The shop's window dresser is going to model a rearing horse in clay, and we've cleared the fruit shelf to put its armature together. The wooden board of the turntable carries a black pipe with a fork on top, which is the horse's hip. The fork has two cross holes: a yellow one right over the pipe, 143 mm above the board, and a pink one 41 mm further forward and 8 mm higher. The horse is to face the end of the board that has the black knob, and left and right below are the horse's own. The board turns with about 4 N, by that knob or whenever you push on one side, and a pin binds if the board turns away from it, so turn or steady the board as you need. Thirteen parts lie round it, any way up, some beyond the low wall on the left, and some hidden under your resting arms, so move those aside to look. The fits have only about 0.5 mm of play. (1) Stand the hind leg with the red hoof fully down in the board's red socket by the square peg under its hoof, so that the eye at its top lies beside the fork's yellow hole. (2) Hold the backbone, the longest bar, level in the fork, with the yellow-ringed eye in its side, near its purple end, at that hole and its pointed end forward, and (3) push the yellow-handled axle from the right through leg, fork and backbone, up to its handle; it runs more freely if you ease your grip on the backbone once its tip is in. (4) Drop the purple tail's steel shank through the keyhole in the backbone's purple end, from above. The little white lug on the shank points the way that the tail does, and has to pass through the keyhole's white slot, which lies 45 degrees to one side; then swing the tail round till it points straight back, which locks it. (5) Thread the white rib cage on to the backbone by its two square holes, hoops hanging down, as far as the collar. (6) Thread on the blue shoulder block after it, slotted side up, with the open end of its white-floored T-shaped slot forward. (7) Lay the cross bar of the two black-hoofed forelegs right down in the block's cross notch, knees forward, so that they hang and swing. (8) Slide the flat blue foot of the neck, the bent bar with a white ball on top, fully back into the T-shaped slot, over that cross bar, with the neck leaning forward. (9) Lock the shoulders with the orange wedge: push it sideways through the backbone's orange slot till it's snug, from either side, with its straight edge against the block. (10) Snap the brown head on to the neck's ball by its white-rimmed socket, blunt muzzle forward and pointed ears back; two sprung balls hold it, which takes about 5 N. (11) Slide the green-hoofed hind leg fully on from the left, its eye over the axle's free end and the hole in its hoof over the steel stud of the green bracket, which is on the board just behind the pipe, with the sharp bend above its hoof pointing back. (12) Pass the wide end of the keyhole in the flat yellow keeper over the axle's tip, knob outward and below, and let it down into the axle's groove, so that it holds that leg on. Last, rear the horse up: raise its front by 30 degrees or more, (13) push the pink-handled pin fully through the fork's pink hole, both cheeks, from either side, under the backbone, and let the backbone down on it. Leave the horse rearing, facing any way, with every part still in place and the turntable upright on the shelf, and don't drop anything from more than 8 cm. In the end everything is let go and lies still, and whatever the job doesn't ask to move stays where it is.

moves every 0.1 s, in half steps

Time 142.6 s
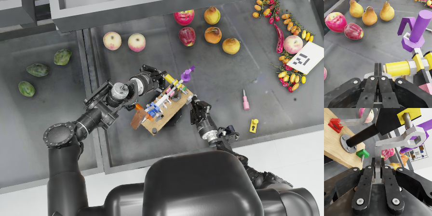C577 R530791326466527590536415539010e584731236 L502773346558563552436496577000e431704267

hold
hold
hold
hold
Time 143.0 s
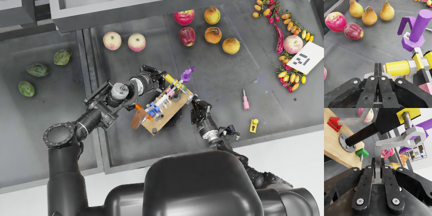C577 R530791326467527590536415538010e584731236 L502774346558563552436496577000e430704267

hold
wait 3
R498500502
R497500504
R493500509498502500491
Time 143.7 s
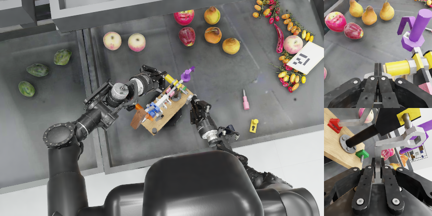C577 R530791327466527590536415539010e583731236 L502774345558563551436496577000e430704267

R490500513
R486498514
R487502516
R489502517
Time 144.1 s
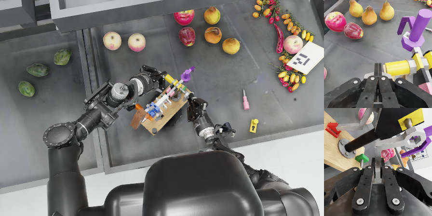C577 R527791329467527590536415539010e581732238 L502774345558563551436496577000e430704267

R490500515
R493500509
R495500507
R497500504
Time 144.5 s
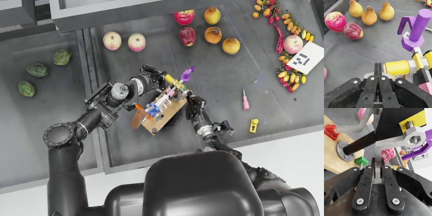C577 R525791331467527590536415539010e579732239 L502774345558563551436496577000e430704267

hold
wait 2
R497500504
R495500505
R491500509500498498491
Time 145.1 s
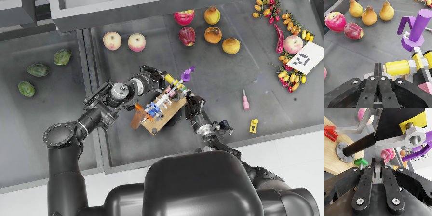C577 R524791331467527590536415539010e578732240 L502774345558563551436496577000e430704267

R488500512
R486500514
R486500514
R490498511
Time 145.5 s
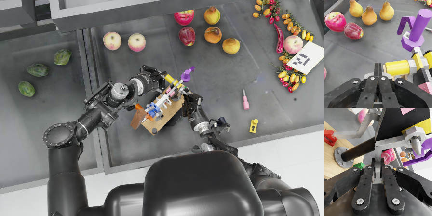C577 R522791334467528590535415539010e576732243 L502774345558563551436496577000e430704267

R493498507
R497500504
hold
hold
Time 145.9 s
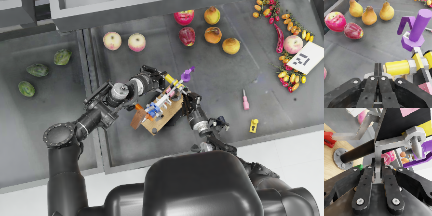C577 R521791335467528590535415539010e575731243 L502774345558563551436496577000e430704267

hold
R500500500500500500514
R500500500500500500509
R500500500500500500507
hold
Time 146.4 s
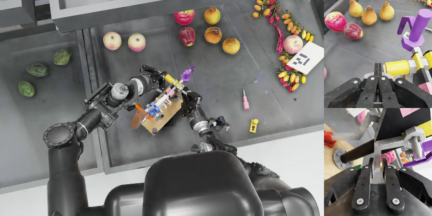C577 R521791335467528590535415539019e575731243 L502774345558563551436496577000e430704267

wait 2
R503498494
R506496487
R518496472498498498500
R526496461497494493500
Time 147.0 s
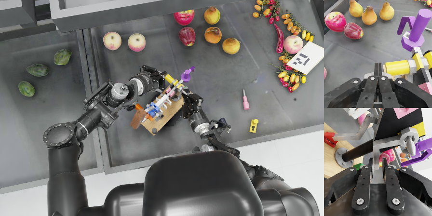C577 R523789331465528590534415540019e580731240 L502774345558563551436496577000e430704267

R549504455493486481500
R568510452488478472500
R600520456482466457513
R613526460480458446513
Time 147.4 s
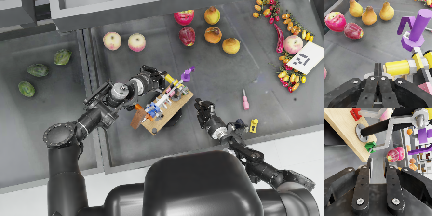C577 R538793321457547577504416554027e600724239 L502774345558563551436496577000e430704267

R628526471481454440508
R625526472479450438500
R627526475479450438500
R627526475479452438500
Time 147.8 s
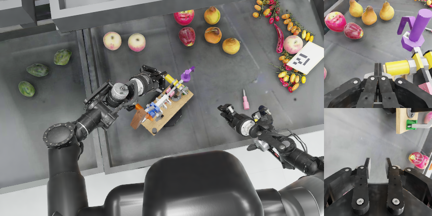C577 R563800314461577551449436558031e617707247 L502774345558563551436496577000e430704267

R627526473477452438500
R629526477477452438500
R624528480478454442500
R618530481480456444500
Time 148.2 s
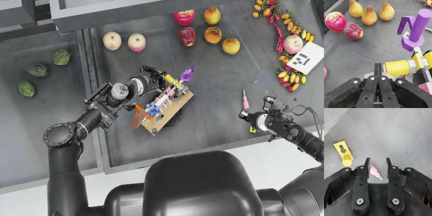C577 R589806307486596526411476540031e619698255 L502774345558563551436496577000e430704267

R595532486484464455500
R570532490487474466500
R541528496493486481500
R518524501497494491500
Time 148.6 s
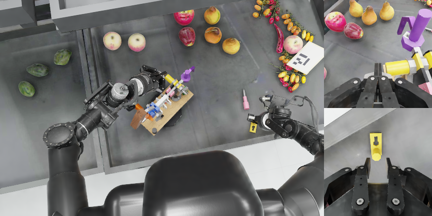C577 R602812306503598518403498526031e615700260 L502774345558563551436496577000e430704267

R506514499
R502504498
hold
hold
R502506502
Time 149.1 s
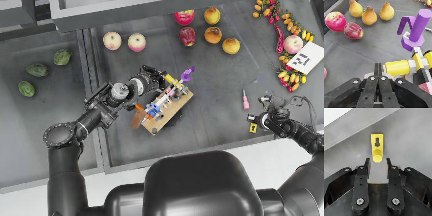C577 R602814306504598517403499525031e614701261 L502774345558563551436496577000e430704267

R504514503
R501526504
R501536504
R502536502498498500500
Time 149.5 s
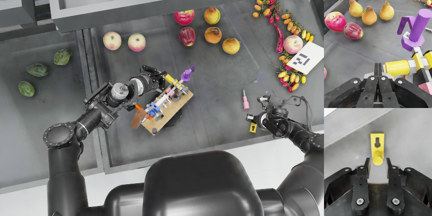C577 R602819307504598517403499525031e610705262 L502774345558563551436496577000e430704267

R502534500
R504522503
R500512502
R502506500500500498469
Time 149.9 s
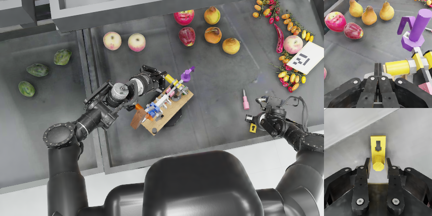C577 R603823307504599517403500524026e607708263 L502774345558563551436496577000e430704267

R500502500500500500469
R500500500500500500481
R500500500500500500481
R500500500500500500481
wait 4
R500492500
R500484498
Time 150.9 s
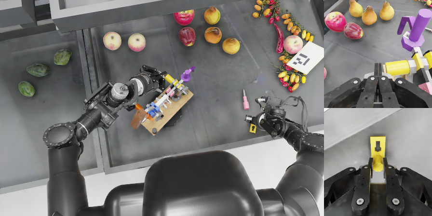C577 R602822307504599516403500524020e607707263 L502774345558563551436496577000e430704267

R496466499499504504490
R491454503499508506490
R473446506495518519490
R453446505491526531490
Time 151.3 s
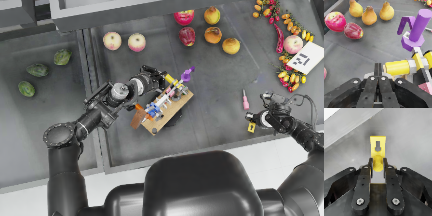C577 R597814306495599513406491534020e613702261 L502774345558563551436496577000e430704267

R437448513490538543490
R425454513486548553490
R423458515486552554490
R423460513484552556490
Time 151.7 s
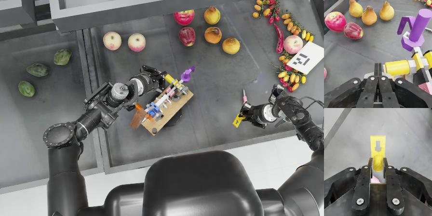C577 R581804309461591511433464565020e614701260 L502774345558563551436496577000e430704267

R419462512484552556490
R419464512484552556490
R418464508482550556490
R420464506482550556490
